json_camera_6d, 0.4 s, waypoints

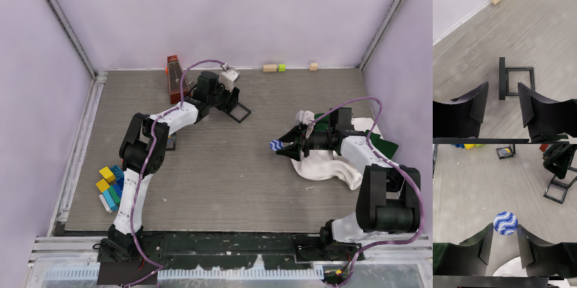R 209 3 938, -93 -5 37, 24 -84 49, 42. L 51 -174 1107, 60 -34 72, 73 61 -32, 52. Camera 951, -3 -50 -87
{"right": {"position": [0.209, 0.003, 0.938], "rotation": [-0.291, -0.539, -0.790, 0.237, -0.841, 0.486], "gripper": 0.042}, "left": {"position": [0.051, -0.174, 1.107], "rotation": [0.327, -0.718, -0.614, 0.727, 0.606, -0.322], "gripper": 0.052}}

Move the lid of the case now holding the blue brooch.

{"right": {"position": [0.209, 0.003, 0.939], "rotation": [-0.292, -0.539, -0.790, 0.237, -0.841, 0.487], "gripper": 0.038}, "left": {"position": [0.053, -0.181, 1.106], "rotation": [0.312, -0.704, -0.637, 0.728, 0.608, -0.316], "gripper": 0.051}}
